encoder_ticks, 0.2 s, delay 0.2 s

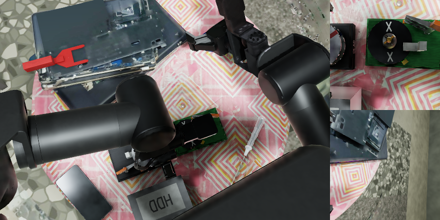R joints 10 -9 1 -122 -7 53 5, 464 -217 150, 80 14 -59, 17 -99 -1, 107. L joints -74 15 -112 -109 82 72 19, 226 18 71, -1 -1 -100, -99 10 1, 106. Camera 153 42 910, 19 -9 -98, -44 -90 0
2158,1948,2061,664,1972,2648,2106,107,1210,2218,774,810,2979,2862,2268,106

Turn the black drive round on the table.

2158,1948,2061,664,1972,2648,2106,107,1200,2208,769,829,2962,2855,2243,107
